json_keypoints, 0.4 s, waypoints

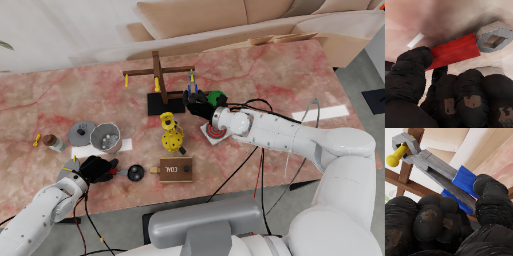R 570 -115 149, 94 -5 -35, -6 -100 -1, 33, tips 8 -123 200, 6 -171 199, 8 -122 130, 21 -121 123, 31 -118 111. L 343 248 16, -12 -48 -87, 98 -21 -2, 16, tips -2 126 186, -6 161 189, -1 122 125, 9 123 120, 18 125 100. Camera 78 -32 914, 40 -7 -91, -17 -99 0
{"right": {"points": [457.8, -108.7, 190.4, 571.8, -88.6, 149.1, 568.6, -141.8, 148.6], "thumb": [8.3, -122.6, 200.4], "index": [6.0, -170.5, 199.3], "middle": [8.3, -121.9, 129.6], "ring": [21.2, -120.6, 123.3], "little": [31.4, -118.1, 111.2]}, "left": {"points": [357.4, 305.3, 120.0, 361.1, 243.9, 15.3, 325.5, 251.5, 15.9], "thumb": [-1.6, 125.7, 186.4], "index": [-6.4, 161.2, 188.9], "middle": [-0.9, 121.8, 125.4], "ring": [8.7, 123.0, 119.8], "little": [17.7, 124.9, 100.4]}}

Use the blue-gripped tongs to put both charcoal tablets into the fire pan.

{"right": {"points": [458.9, -107.6, 193.1, 573.5, -82.0, 152.1, 569.1, -147.0, 151.0], "thumb": [5.9, -120.3, 201.4], "index": [4.6, -173.1, 200.3], "little": [31.5, -118.0, 111.4]}, "left": {"points": [357.4, 305.2, 120.1, 353.1, 245.6, 15.5, 333.6, 249.7, 15.9], "thumb": [-2.3, 125.9, 186.5], "ring": [8.8, 123.0, 119.9], "little": [17.7, 124.8, 100.5]}}
